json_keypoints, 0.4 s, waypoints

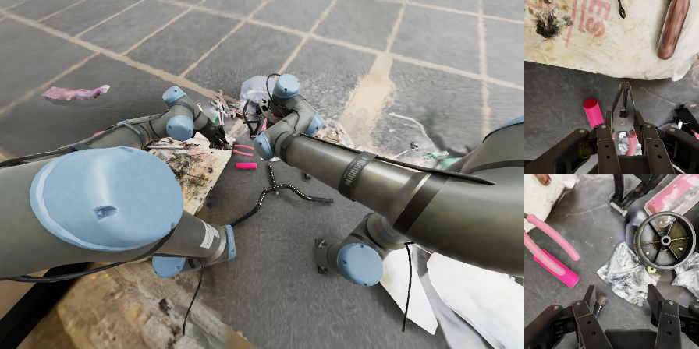R 514 -18 148, 11 15 -98, 62 -78 -5, 64. L 500 209 109, -3 -37 -93, 99 -14 2, 29. Camera 67 -8 747, 40 3 -92, 3 -100 -2
{"right": {"points": [500.6, -36.3, 266.4, 488.0, 14.6, 150.5, 540.0, -51.2, 146.4]}, "left": {"points": [504.2, 254.0, 220.6, 524.4, 206.0, 109.8, 475.9, 212.8, 108.8]}}

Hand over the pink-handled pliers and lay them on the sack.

{"right": {"points": [558.8, -68.3, 267.9, 563.7, -29.4, 150.0, 568.7, -93.3, 146.6]}, "left": {"points": [467.5, 368.8, 158.9, 490.0, 311.2, 55.6, 470.1, 307.2, 55.5]}}
